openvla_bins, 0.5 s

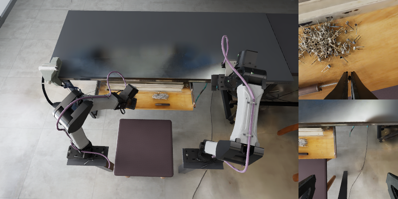R 337 -71 795, 3 0 100, 100 1 -3, 90. L -116 15 1061, 12 0 99, 97 23 -11, 4. Camera 977, -1 -46 -89

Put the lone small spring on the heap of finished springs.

128 128 128 128 128 128 255 128 129 128 128 128 128 0
